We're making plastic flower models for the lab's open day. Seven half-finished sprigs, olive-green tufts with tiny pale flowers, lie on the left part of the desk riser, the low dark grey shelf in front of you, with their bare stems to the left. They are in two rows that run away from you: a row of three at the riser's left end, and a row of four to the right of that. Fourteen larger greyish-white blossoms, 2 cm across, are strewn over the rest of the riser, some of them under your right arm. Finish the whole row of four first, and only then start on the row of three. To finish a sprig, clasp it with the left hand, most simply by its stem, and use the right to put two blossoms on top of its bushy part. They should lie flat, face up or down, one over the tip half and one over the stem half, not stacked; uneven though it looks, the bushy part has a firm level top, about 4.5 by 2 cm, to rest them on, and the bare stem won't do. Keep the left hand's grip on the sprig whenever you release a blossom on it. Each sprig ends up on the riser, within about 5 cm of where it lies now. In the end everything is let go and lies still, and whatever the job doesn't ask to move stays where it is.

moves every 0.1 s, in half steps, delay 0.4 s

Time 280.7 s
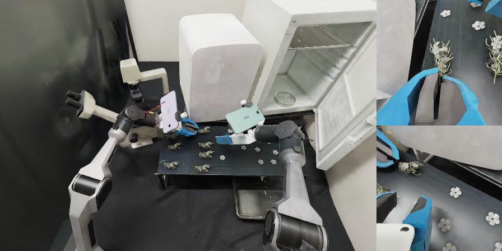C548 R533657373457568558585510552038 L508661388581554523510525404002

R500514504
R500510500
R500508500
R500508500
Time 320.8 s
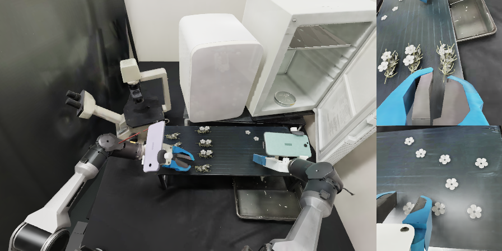C548 R572662352493573568600509500038 L502657343584554510492530405015

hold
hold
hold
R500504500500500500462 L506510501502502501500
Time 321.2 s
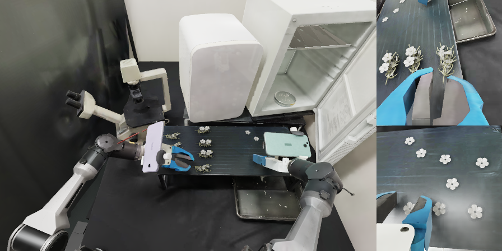C548 R572662352493573569600509500038 L501656342584553510492531405015

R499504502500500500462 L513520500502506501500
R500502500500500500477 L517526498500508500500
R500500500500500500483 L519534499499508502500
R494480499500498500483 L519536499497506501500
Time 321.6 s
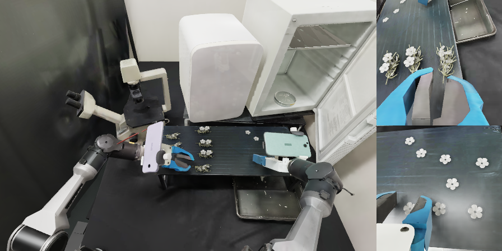C548 R572662352493573569600509500023 L501656342584553510492531405015

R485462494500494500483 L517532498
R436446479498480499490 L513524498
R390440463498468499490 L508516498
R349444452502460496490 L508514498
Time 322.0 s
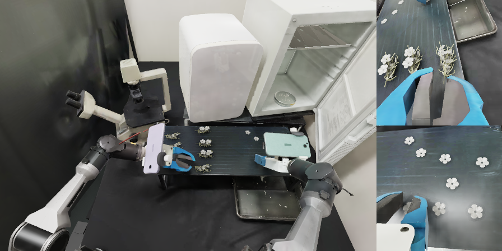C548 R572662352493572569600509500018 L503659343585552509489533406015

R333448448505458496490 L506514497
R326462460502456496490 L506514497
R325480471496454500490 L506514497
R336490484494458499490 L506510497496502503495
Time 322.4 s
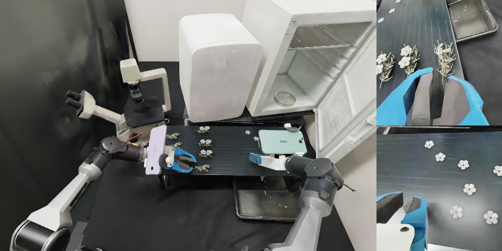C548 R558654349483573567599510514018 L504660343585552509489533406015

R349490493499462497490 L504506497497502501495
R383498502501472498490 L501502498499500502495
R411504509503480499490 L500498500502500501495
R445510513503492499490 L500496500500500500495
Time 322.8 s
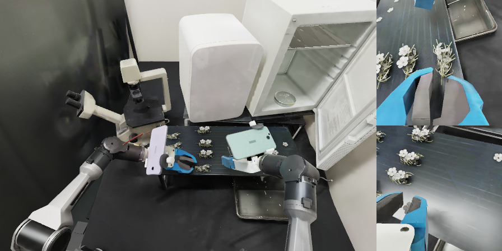C548 R527651343465573558591510541018 L504661342585553508488532406012

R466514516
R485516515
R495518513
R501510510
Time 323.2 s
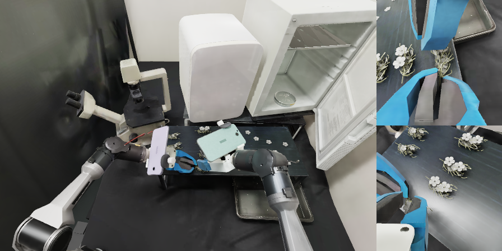C548 R509653343457574552583510555018 L505662342585553507488532406002

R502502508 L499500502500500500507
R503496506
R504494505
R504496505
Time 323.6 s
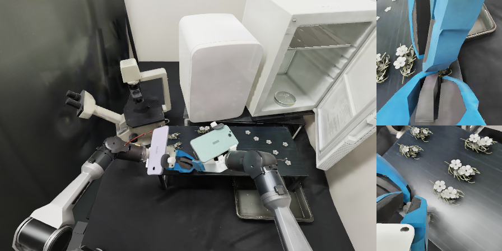C548 R507656344457574552583510554018 L505662342585553507488532406002

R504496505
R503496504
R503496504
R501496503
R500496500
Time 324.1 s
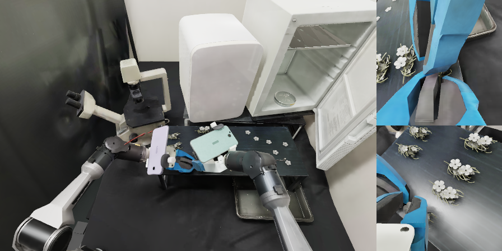C548 R507656344458574552584509554018 L505661342585553507488532406002

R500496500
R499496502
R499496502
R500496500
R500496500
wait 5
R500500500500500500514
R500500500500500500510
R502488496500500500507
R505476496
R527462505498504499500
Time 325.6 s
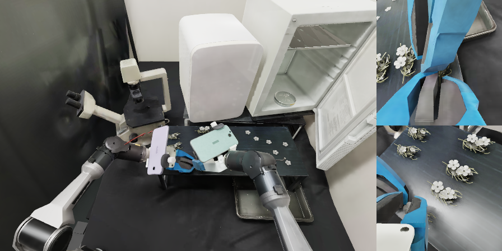C548 R507656345458574553584509554019 L505662342585553507488532406002

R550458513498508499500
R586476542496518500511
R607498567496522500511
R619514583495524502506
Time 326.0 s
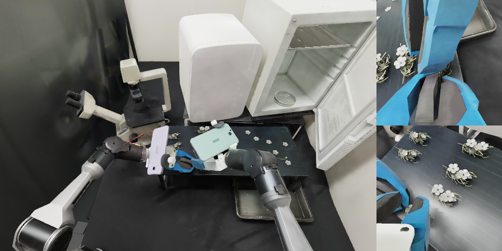C548 R507652346458573554584508554028 L505662342585553507488532406002

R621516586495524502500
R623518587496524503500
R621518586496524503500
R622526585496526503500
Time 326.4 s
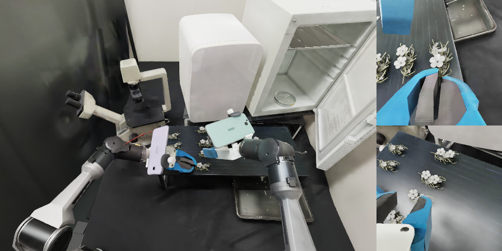C548 R524647356466572560590507542037 L505662342585553507488532406002

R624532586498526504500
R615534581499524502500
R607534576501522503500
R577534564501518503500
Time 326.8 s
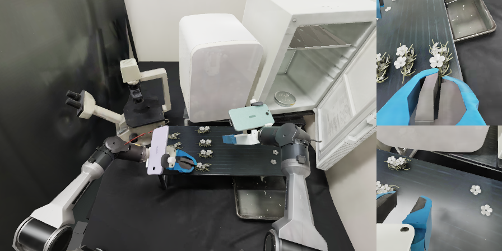C548 R545649371475573564596508528038 L505662342585553507488532406002

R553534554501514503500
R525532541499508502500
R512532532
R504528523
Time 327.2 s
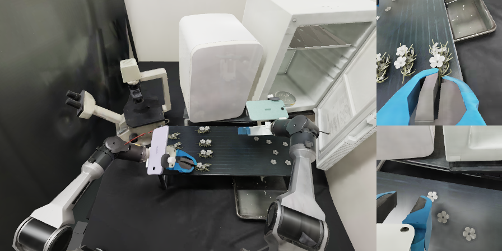C548 R563655383483573566598508515038 L505662342585553507488532406002

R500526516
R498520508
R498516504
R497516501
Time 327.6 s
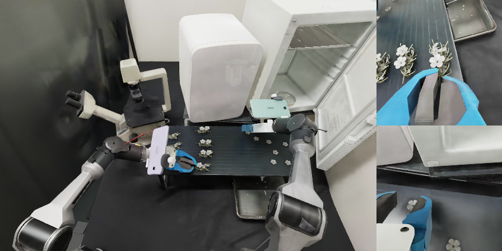C548 R566659389486573567599508512038 L505662342585553507488532406002

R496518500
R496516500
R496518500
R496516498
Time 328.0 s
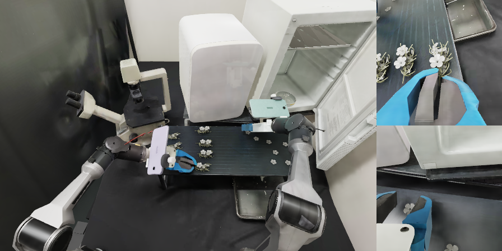C548 R567659390486572568599508512038 L505662342585553507488532406002

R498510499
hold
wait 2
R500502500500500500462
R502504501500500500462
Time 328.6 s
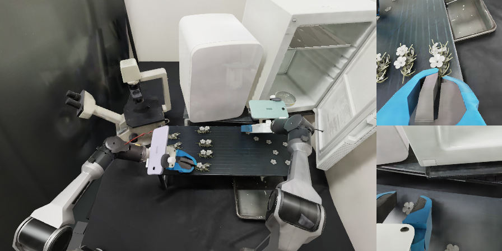C548 R566661390486573567599509511038 L505662342585553507488532406002

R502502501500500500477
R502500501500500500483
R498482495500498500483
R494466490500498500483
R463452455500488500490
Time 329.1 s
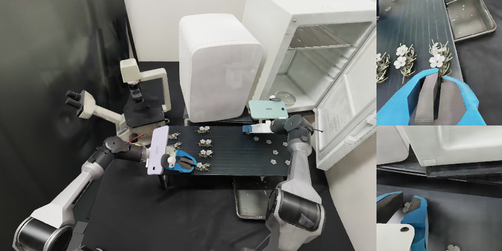C548 R566661390485573567599509512017 L505662342585553507488532406002

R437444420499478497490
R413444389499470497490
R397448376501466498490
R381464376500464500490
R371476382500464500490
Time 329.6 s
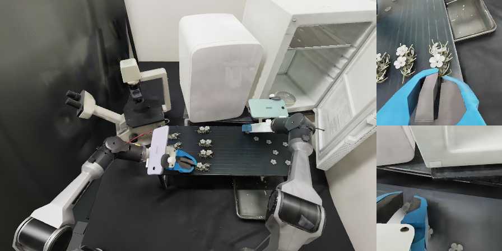C548 R563657386482573566598509516017 L505662342585553507488532406002

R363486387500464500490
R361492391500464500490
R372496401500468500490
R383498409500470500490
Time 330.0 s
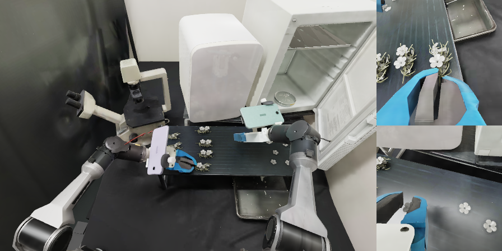C548 R545651367471573562594509534017 L505662342585553507488532406002

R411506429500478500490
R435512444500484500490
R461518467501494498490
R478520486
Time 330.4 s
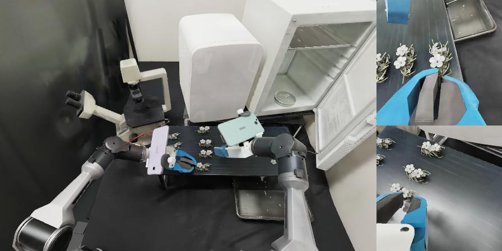C548 R526650353461573556586508550017 L505662342585553507488532406002

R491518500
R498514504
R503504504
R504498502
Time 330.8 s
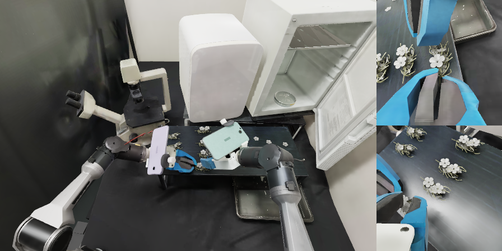C548 R513654344455574551581510558017 L505662342585553507488532406002

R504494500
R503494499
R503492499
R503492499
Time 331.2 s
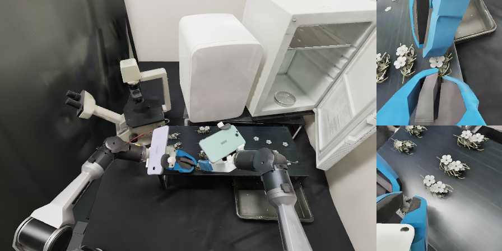C548 R512656344456574551581509557017 L505662342585553507488532406002

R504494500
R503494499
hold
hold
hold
